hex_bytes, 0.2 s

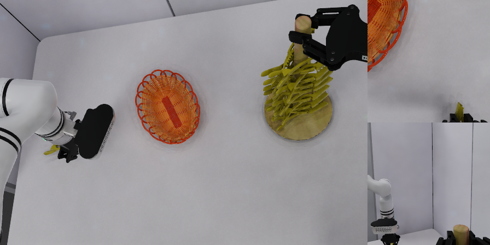R 42 541 322, -90 9 42, 42 0 91, 22. L -420 825 264, -18 98 7, -41 -1 -91, 16. Camera 863, -21 92 34, 97 22 0

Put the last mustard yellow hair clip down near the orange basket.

800800800800800800FFF7F080F7F4800800800FFF
